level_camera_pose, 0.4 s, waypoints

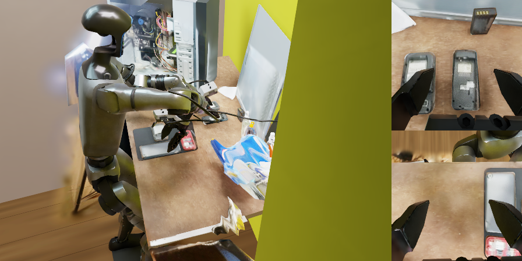R -103 808 937, -51 81 -30, -31 15 94, 80. L 67 871 1208, 68 70 22, 29 2 -96, 82. Camera 917, 0 63 78, 100 1 0
R474702484449581470469515594080 L517718552568570522529502404082

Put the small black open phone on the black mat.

R474702484449581470469515594081 L518722551568569522530502405063
